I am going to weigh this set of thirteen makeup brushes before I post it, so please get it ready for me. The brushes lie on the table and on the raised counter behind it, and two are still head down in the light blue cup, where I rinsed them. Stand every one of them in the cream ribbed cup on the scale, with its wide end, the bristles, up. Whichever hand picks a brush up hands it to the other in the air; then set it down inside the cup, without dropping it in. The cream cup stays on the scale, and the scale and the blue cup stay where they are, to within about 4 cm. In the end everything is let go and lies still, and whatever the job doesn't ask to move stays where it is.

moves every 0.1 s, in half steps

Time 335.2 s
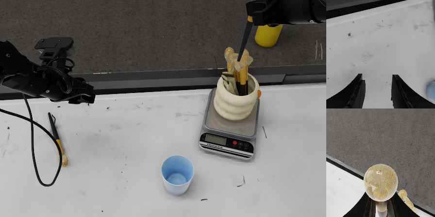C554 R537584367456555571586503551012 L456637356539585534591470470029

R560524543497518484490 L419544530481460519500
R544508534502516492490 L419544526483460519500
R531498525506512496490 L417544524483458521500
R519492521508510500490 L419544522483458521500
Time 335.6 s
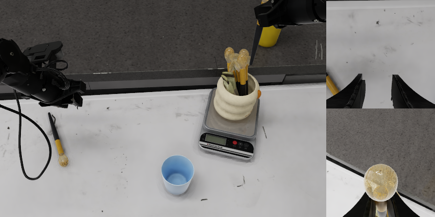C554 R541588369462560570588500548012 L448642357529591529596473492029

R515490519508510500490 L419546518483460521500
R515490519508510500490 L419548514483460523500
R515490519508508500490 L417548512483460523500
R513488519508508502490 L420550508483460525500
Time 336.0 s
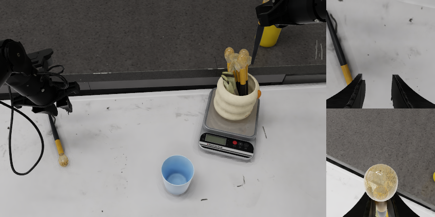C554 R542588370463560571589499546012 L440650357515597520596481519029

R509490516508506502490 L422548506485464525500
R506492510506504500490 L436536507491474522500
R504496504 L442532507493480522500
L444530509495484520500
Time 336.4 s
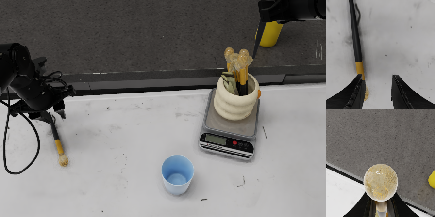C554 R543586372464557574590498544012 L434656356507599512593489534029

L446530507495486520500
L450524508497490520500
L454520508499492518500
L457520510501494518500
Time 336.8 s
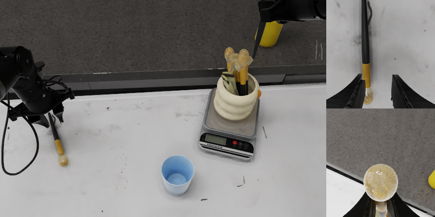C554 R543586372465557574590498544012 L432659356504600509591492540029

L457520510501496516500
L457522512501496516500
L457524512501498518500
L459520512501498518500
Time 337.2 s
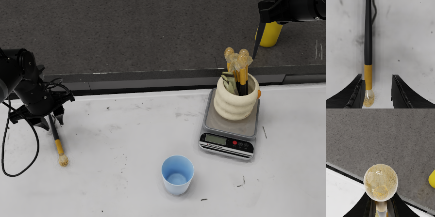C554 R543587372465558574590498544012 L432662355503600506590495543029

L459514512503500516500
L461508514505500514500
L463506514505502514500
L463506514505502514500
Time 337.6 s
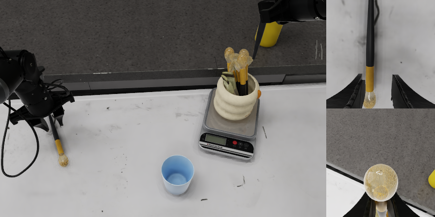C554 R543587372465558574590498545012 L431663355502600506590495544029

L463506512505502514500
L467504511503502514500
L478502507502500510500
L486502503500500506500
